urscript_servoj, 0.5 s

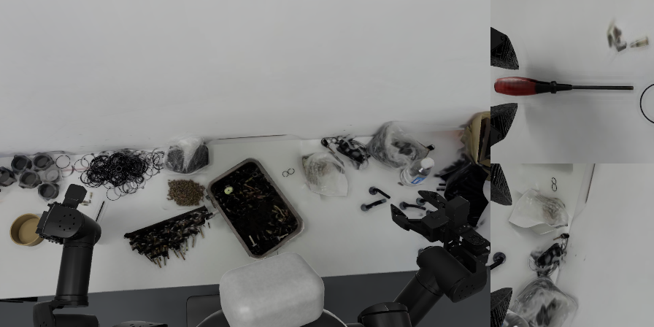R joints 3 -6 -48 -129 32 47 93, 374 -450 223, 76 30 -58, 36 -93 -1, 92. L joints -13 47 -8 -84 -38 75 -84, 349 552 38, 0 1 -100, -31 -95 -1, 40. Camera 78 37 1341, 36 -2 -93, -7 -100 0
servoj([0.0543, -0.1131, -0.8327, -2.2486, 0.5562, 0.8213, 1.6202]) # right
rq_move(0) # right
servoj([-0.2212, 0.8213, -0.1443, -1.4650, -0.6608, 1.3023, -1.4725]) # left
rq_move(146) # left

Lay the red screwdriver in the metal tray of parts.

servoj([-0.2238, 0.7966, -0.1338, -1.4371, -0.6536, 1.2799, -1.4440]) # left
rq_move(144) # left
